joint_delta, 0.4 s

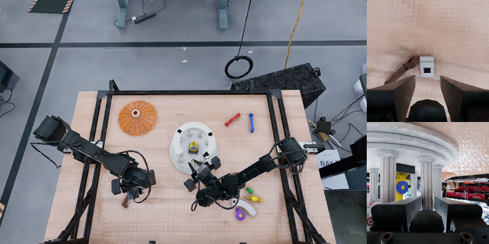R joints 25 121 63 4 66 51, -37 -13 83, 72 61 -33, -64 77 0, 20. L joints -23 89 44 -35 12 52, -140 225 43, -25 -6 -97, 25 -97 0, 36. Camera -265 1 1040, 41 3 -91, 1 -100 -2

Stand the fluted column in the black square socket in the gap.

R516515566336528622507 L489546481567499494501
